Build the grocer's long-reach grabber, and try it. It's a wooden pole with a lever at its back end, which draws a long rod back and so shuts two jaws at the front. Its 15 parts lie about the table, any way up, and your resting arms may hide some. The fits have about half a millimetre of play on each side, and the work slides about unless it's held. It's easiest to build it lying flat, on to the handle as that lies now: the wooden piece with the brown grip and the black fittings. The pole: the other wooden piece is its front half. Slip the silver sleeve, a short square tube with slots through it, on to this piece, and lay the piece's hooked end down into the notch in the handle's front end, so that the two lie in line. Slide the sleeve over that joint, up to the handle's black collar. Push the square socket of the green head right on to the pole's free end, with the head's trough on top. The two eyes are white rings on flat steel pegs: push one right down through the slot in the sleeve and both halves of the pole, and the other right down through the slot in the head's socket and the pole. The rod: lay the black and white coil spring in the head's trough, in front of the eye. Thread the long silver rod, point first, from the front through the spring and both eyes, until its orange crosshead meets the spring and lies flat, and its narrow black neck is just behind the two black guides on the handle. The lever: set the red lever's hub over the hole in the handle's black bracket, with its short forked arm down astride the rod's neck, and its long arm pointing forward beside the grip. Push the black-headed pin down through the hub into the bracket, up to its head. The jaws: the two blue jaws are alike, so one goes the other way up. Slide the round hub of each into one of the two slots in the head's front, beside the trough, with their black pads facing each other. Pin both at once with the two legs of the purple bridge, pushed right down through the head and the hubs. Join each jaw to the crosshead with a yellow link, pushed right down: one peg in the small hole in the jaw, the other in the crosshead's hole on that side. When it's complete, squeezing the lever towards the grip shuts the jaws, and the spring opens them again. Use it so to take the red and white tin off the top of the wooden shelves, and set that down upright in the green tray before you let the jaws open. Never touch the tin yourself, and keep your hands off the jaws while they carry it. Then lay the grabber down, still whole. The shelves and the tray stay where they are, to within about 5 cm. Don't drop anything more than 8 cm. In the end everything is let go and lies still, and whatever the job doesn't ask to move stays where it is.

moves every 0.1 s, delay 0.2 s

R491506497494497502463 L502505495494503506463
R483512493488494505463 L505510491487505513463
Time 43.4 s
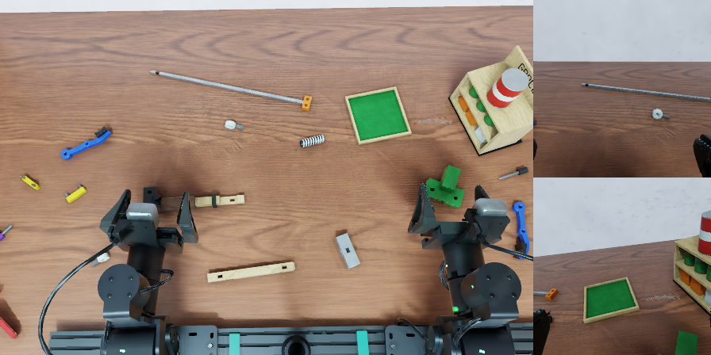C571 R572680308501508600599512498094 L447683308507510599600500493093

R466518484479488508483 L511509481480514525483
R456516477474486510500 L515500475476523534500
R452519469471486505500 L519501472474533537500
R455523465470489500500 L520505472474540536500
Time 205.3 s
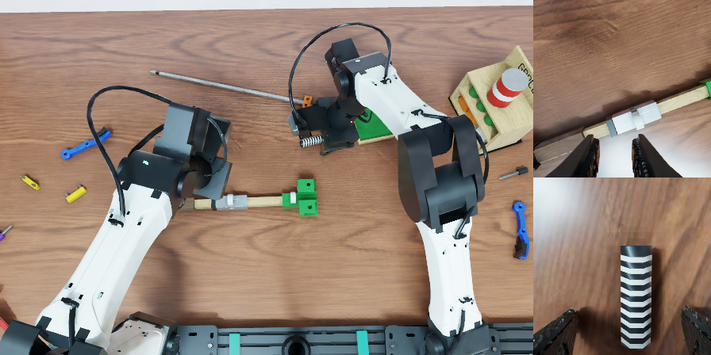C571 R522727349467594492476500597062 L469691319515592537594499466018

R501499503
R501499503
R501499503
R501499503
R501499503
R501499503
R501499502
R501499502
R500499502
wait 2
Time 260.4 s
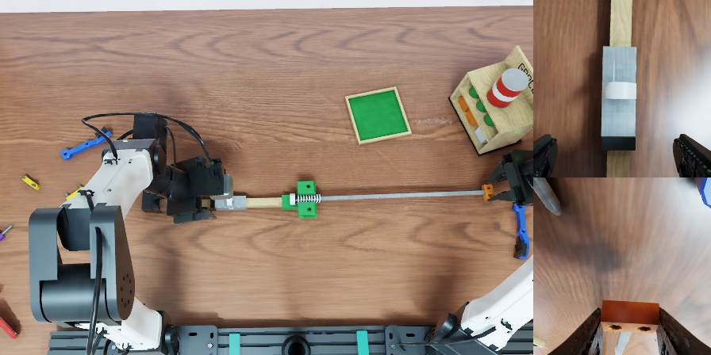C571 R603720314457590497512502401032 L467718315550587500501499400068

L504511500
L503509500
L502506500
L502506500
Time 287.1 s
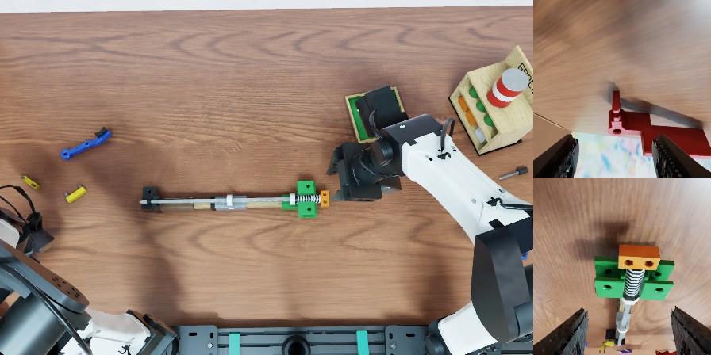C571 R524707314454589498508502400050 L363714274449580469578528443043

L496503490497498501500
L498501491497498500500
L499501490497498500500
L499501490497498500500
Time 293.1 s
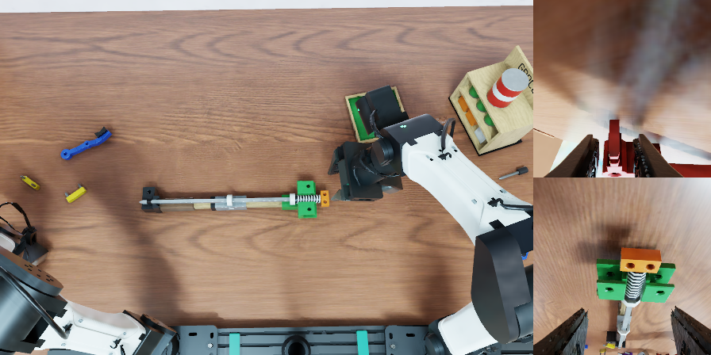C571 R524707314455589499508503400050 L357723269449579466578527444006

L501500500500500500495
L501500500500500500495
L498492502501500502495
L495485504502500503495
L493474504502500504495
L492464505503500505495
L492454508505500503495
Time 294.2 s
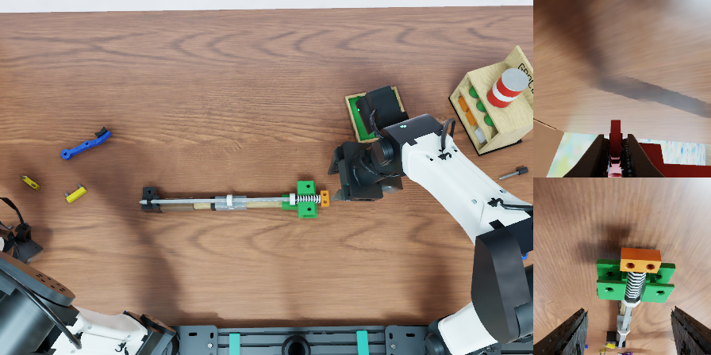C571 R524707314455589499508503400050 L360713269455584468580522444006

L528487535540503470495
L531489540546502469495
L534489544550500469495
L535488545553498470495
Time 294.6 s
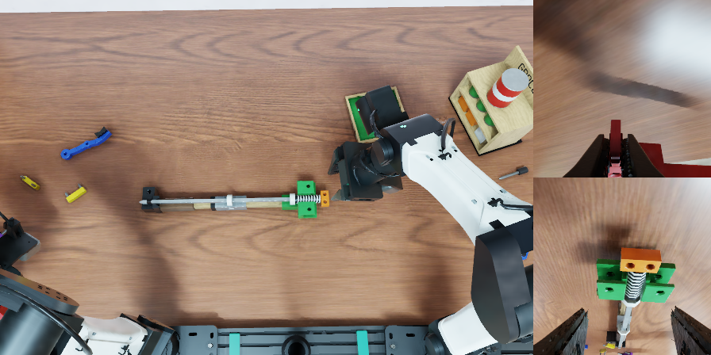C571 R524707314455589499508503400050 L370713272489599496587508451006

L537489546554496470495
L539489545556492471495
L545490542557489470495
L543489539556486473495
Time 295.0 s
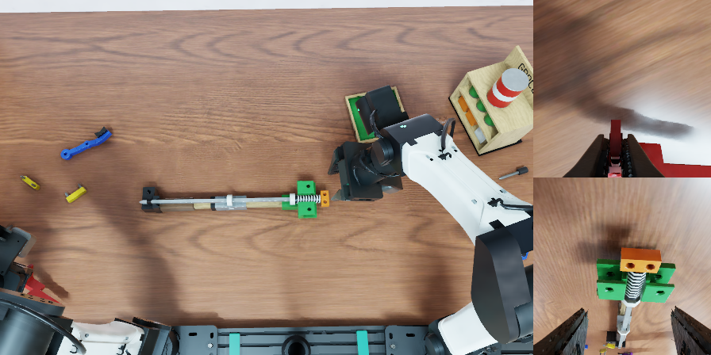C571 R524707314455589499508503400050 L382713281518588543592501461006

L537486536555484477495
L525488529543486484495
L515492522533489488495
L505493514521493493495
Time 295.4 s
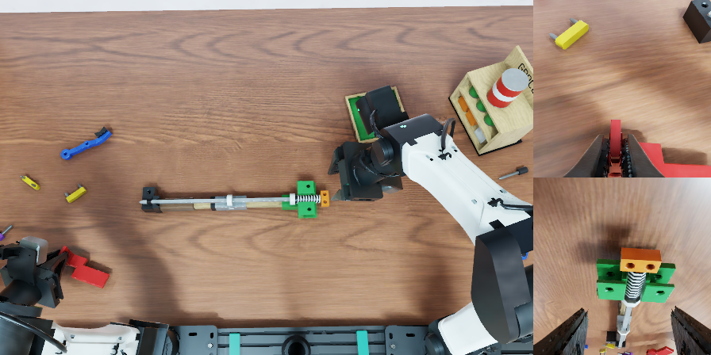C571 R524707314455589499508503400050 L396716289527551582596491474006

L503495508513495494495
L500494505508497497495
L500494504506498497495
L500494503504498497495
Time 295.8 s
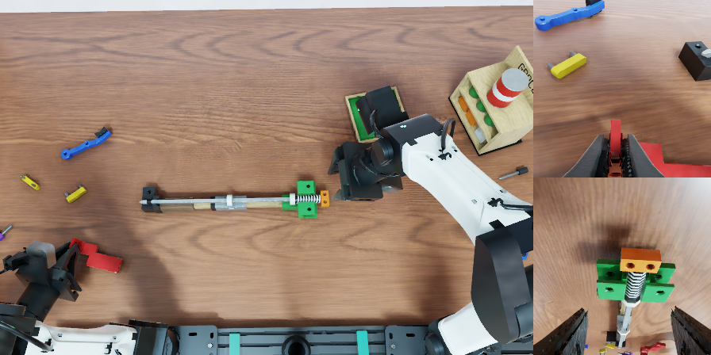C571 R524707314455589499508503400050 L397716292525538589597491477006

L499494502504498498495
L500494502503498498495
L500494502503499498495
L500494502503499498495
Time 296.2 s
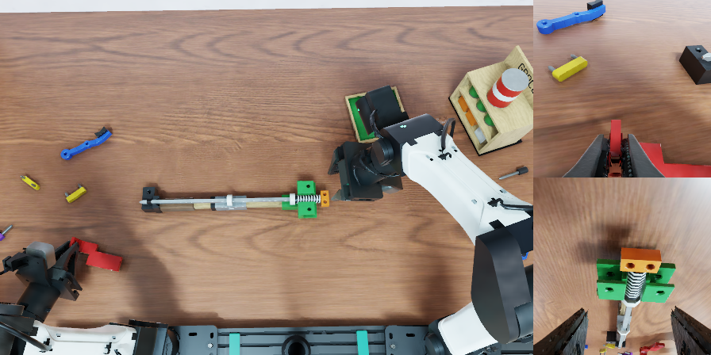C571 R524707314455589499508503400050 L397716292524537590597491478006

L499494502503499499495
L499494502503499499495
L499494502503498499495
L499494502503498498495
L500494502503499498495
L499494502503499498495
L499494502503499499495
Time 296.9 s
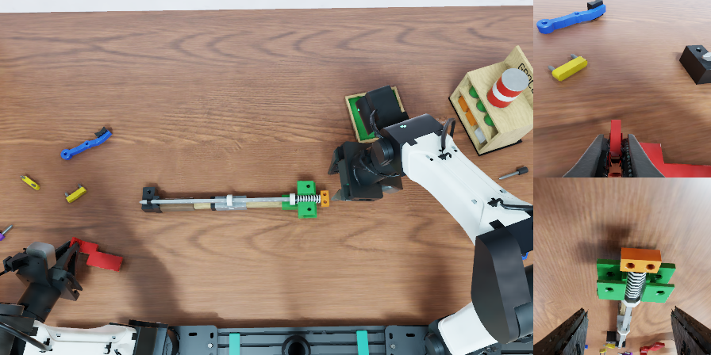C571 R524707314455589499508503400050 L397716292524537590597490478006

L499494502503499499495
L499494502503499499495
L499494502503499499495
L499494502503499499495
L499494502503499499495
L499495502503499499495
L499496501
L499497501
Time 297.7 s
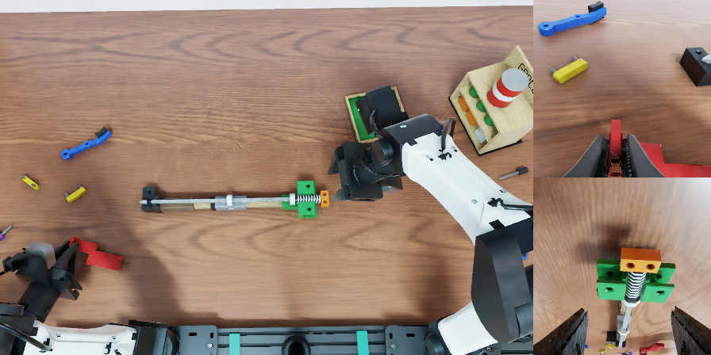C571 R524707314455589499508503400050 L397716293524535591597491478006

L499498500
hold
hold
L499501500
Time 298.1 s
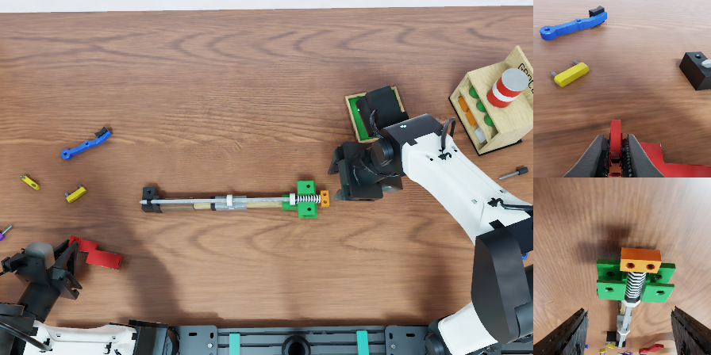C571 R524707314455589499508503400050 L397715293524534591597490478006

L499502500
L499505500
L498508500
L498508500
L498507500
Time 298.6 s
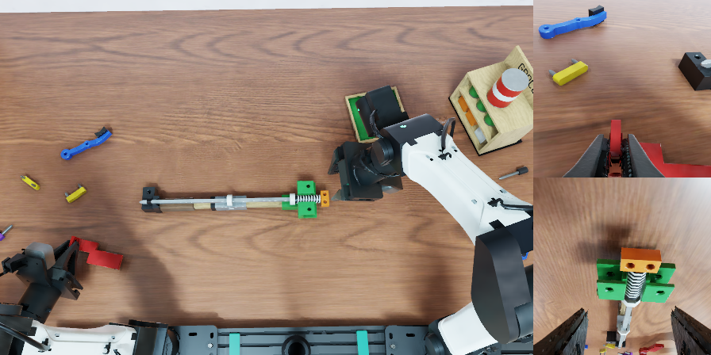C571 R524707314455589499508503400050 L398716293524534591597488478006

L498505500501499502495
L498504500
L501502500
L502502500
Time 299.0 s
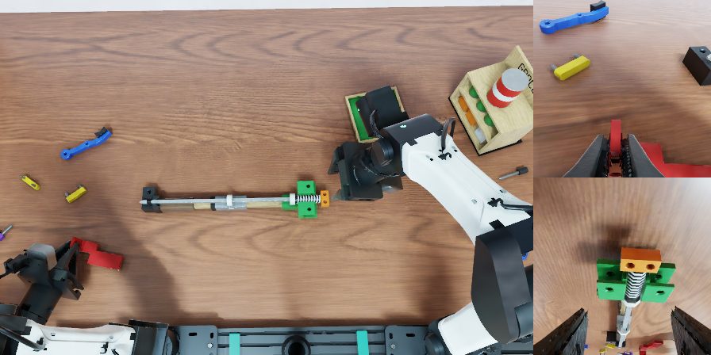C571 R524707314455589499508503400050 L396718293523534591597491479006

L502502500
L502502500
L502502500
L502502500
L502502500
L502502500
L502502500
hold
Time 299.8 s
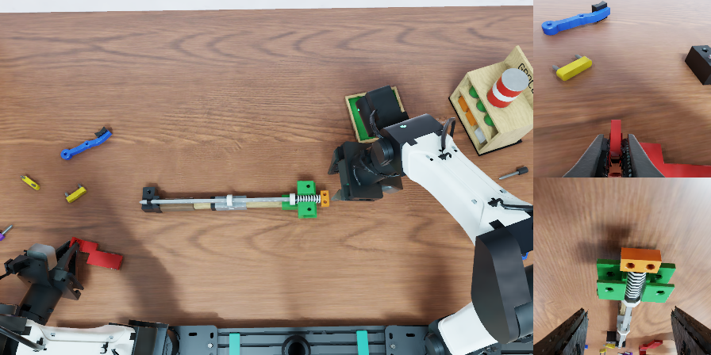C571 R524707314455589499508503400050 L397718293523534591597491479006

hold
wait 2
L500500500499500499516
L500500500499500499516
L500500500500500500512
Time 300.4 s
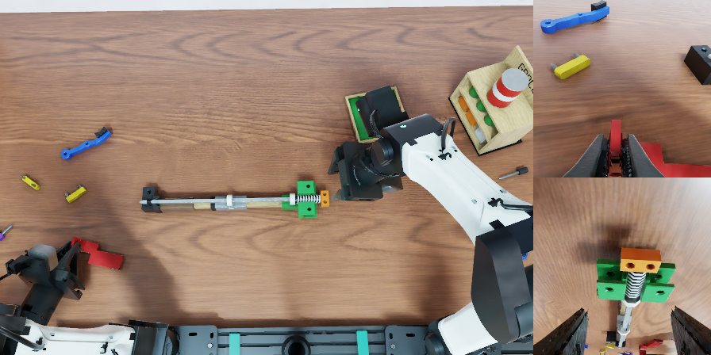C571 R524707314455589499508503400050 L397718293523533591597490479009

hold
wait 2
L497498498499501502500
L494496497498501503500
L491490491498501504500
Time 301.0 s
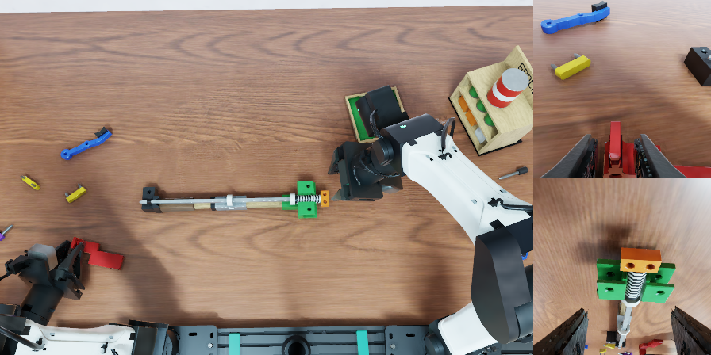C571 R524707314455589499508503400050 L397718293523533592597490479020

L486485487498501506500
L483481483494505507500
L483478481491509507500
L487484489478518504511
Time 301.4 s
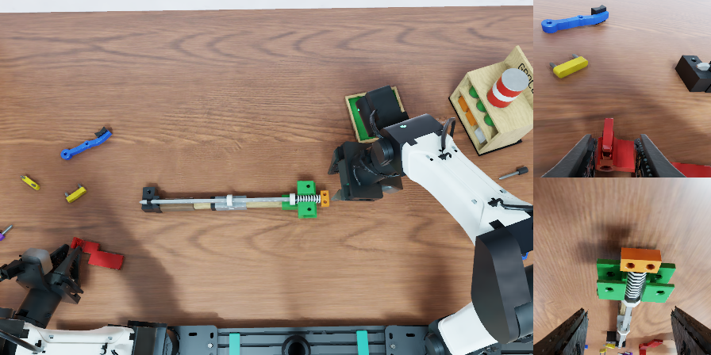C571 R524707314455589499508503400050 L397714290525532591596480481020

L491491496467525501511
L497496503454528499505
L501499505446527498500
L501500503441521503500
